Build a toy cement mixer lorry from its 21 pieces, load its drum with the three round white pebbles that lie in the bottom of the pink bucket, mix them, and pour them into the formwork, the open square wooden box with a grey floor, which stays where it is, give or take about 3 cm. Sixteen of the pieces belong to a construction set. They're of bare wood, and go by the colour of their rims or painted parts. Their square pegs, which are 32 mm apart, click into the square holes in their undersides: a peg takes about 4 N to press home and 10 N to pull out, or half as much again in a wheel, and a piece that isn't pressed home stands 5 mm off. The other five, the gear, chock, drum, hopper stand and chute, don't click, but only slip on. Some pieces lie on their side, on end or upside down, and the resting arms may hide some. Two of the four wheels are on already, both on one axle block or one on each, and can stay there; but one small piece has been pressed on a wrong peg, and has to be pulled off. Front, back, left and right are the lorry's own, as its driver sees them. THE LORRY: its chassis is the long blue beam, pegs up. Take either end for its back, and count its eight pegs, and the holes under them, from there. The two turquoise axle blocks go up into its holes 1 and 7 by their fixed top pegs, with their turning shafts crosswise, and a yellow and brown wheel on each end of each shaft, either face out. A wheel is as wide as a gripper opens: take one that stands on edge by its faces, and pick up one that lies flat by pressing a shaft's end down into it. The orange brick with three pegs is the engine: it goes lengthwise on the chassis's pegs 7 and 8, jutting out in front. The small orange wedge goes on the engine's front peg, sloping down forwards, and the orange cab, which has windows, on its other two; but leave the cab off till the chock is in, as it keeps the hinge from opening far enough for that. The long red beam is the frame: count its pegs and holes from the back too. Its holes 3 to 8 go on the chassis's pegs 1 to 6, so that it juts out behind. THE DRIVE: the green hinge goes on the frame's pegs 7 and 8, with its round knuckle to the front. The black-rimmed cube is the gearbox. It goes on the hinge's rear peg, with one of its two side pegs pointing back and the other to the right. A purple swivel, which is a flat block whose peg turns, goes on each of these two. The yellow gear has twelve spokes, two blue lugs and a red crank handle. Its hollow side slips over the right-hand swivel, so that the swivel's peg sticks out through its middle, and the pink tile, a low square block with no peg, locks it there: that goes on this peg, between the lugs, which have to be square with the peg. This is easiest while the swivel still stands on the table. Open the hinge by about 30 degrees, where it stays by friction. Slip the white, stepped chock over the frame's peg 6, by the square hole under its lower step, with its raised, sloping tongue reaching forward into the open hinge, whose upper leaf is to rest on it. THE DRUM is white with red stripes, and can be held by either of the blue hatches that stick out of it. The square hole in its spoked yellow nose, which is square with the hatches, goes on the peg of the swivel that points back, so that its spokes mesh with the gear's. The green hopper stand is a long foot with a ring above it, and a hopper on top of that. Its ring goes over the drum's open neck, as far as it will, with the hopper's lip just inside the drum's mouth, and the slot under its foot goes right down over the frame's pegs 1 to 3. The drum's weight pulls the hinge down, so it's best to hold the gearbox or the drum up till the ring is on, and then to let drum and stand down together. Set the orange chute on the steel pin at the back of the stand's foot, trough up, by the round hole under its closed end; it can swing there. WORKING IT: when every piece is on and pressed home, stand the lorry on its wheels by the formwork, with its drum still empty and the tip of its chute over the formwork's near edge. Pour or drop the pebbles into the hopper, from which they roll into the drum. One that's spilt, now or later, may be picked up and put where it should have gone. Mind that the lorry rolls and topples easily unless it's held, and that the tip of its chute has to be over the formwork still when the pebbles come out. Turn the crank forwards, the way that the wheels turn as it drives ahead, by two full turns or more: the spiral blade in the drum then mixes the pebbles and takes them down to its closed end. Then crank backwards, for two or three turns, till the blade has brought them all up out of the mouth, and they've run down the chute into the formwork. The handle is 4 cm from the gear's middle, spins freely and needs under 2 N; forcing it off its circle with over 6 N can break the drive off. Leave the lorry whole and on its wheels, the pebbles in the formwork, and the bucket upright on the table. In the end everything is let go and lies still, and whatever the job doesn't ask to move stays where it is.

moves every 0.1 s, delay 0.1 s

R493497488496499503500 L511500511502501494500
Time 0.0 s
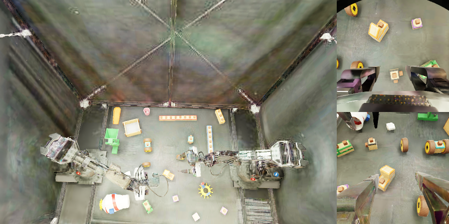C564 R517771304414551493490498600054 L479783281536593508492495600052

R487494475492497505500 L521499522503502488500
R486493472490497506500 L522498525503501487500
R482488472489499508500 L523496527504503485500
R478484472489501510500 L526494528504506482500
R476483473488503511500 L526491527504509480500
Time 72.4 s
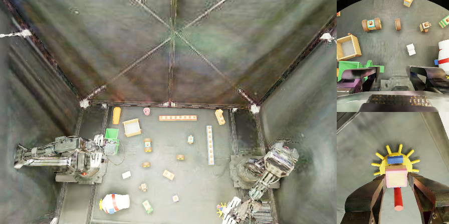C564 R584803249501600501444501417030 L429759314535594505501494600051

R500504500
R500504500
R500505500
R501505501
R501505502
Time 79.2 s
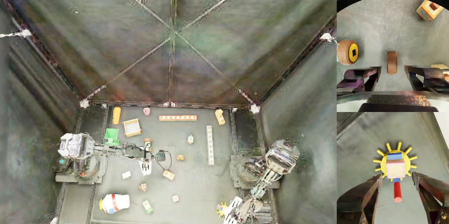C564 R585798249501600501444501417044 L472801310499600499481501598046

hold
L500500500500500501460
L500501501500499501460
L500500501500499501468
L502499500500500500481
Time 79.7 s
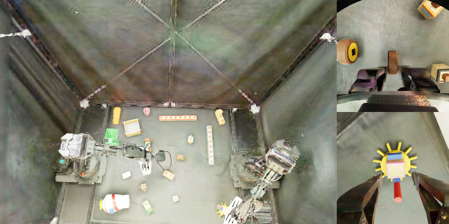C564 R585798249501600501444501417044 L471802310498600499481500598020

L502499500500500500481
L502499500500500499481
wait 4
L502485501501500500490
L502471502502501500490
L502469504506504502490
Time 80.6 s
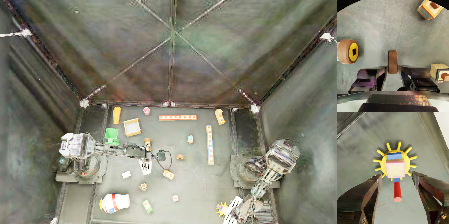C564 R585798249501600501444501417044 L471799310497600500481499598020

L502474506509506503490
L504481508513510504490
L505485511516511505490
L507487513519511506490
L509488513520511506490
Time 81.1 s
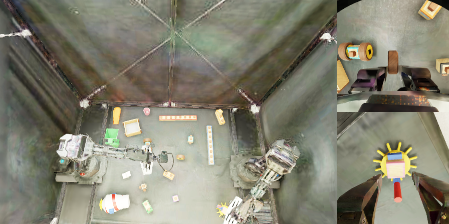C564 R585798249501600501444501417044 L473791314492598520495480598020

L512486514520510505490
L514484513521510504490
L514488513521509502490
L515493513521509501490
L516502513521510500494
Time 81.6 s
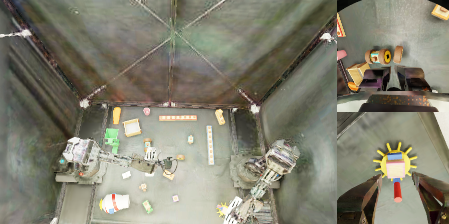C564 R585798249501600501444501417044 L479787320492587549511452587000

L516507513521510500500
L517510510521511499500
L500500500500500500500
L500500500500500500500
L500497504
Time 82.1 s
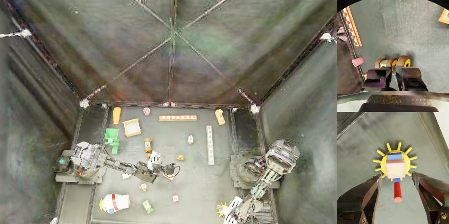C564 R585798249501600501444501417044 L483790322496578562518439577000

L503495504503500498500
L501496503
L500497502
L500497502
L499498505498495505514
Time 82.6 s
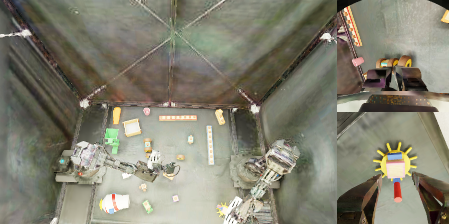C564 R585798249501600501444501417044 L483790322497577564517438576000

L497499508493491511509
L496502508489489514514
L495502507488488514508
L497501504486489514514
L499500501485490513510
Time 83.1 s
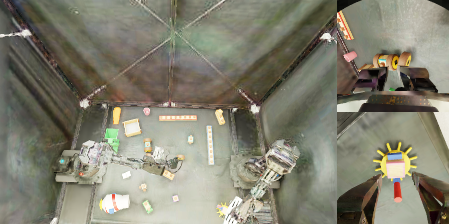C564 R585798249501600501444501417044 L483790324477582552517450585018

L500500500483492512514
L501499499482493511509
L502497498481494510505
L503496498481495510500
L502497498481496508500
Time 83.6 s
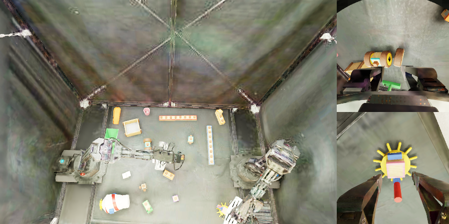C564 R585798249501600501444501417044 L483790324457586527514477596033

L502499498482497506500
L500502499487498504500
L498504500492499502500
L496504500496500500500
L495505500497500500500
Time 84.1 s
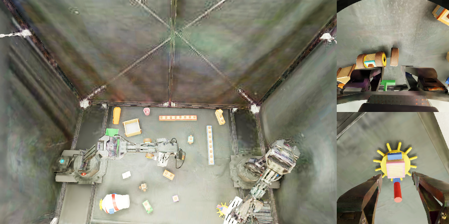C564 R585798249501600501444501417044 L484792324450586509511496599033

L494506500497500500500
L494504500497500501500
L496501501
L496499500
L497499500
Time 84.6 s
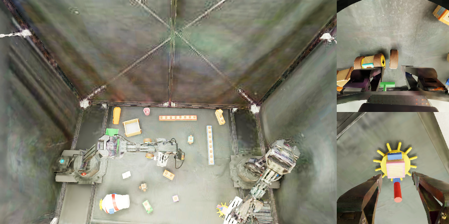C564 R585798249501600501444501417044 L483794324450587507511498599033

L497499500
L497499500
L497499500
L498499501
hold
hold
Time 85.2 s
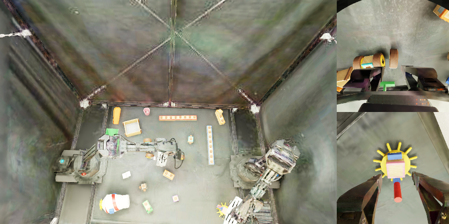C564 R585798249501600501444501417044 L482794324449586506511499599033

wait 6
L497504500
L495510500
L494513500
L494511500
L495509499
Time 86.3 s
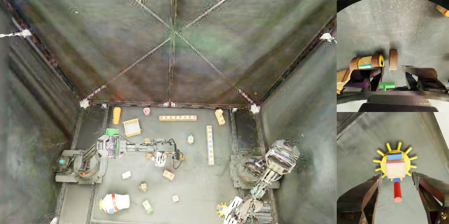C564 R585798249501600501444501417044 L480797324449586506511500599033

L497506500
L498506500
L498506500
L497507500
L497507500
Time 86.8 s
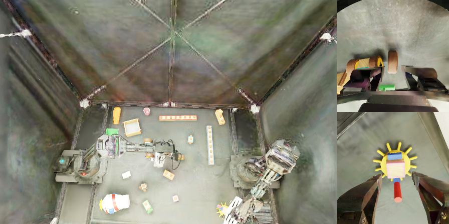C564 R585798249501600501444501417044 L478800323449586506512500599033

L498505500
L500503500
hold
hold
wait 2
L500501499499500499467
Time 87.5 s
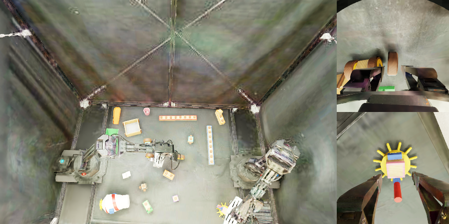C564 R585798249501600501444501417044 L478801324449586506512500599033

L500500499499500499467
L500499500500500499480
L499500500500500500481
L500500500500500500481
L500500501500500500481
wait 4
L500484500501501500490
L502468500502501500490
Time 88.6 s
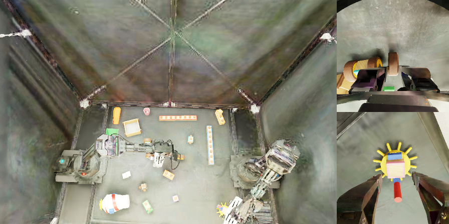C564 R585798249501600501444501417044 L477800324450586506511500599019

L504452501506502500490
L506445501509503499490
L505446500514504497490
L505448499517505496490
L506466500519506495490
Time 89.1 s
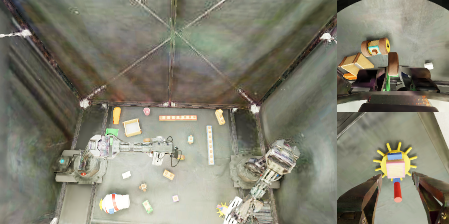C564 R585798249501600501444501417044 L478779326451585520515485598019

L506482502520506494490
L508494503520508493490
L508500503520509492490
L509501502519510491490
L511501502519511491490
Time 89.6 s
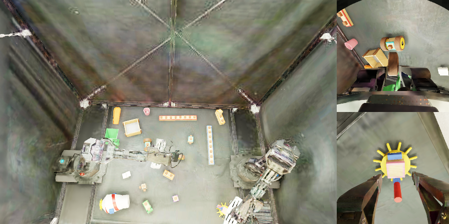C564 R585798249501600501444501417044 L480775327463579549521456587019

L512500500518512491490
L514498499517513490490
L516497496516515489490
L517496495515515489490
L517502493514515490490
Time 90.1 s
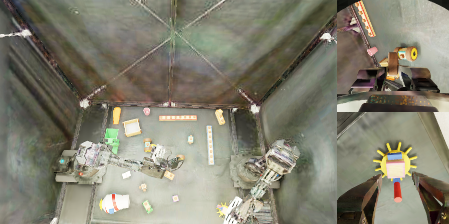C564 R585798249501600501444501417044 L485775327486568572527433569019

L518507492514516490490
L517522492511514491490
L515532492508513492490
L512534494506510495490
L508537494505509497490
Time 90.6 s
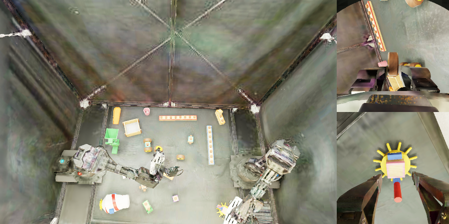C564 R585798249501600501444501417044 L492782325509558581527420554019

L505536494504507498490
L503535494503507499490
L503530494502506500490
L502522495502504501490
L500519496502502501490
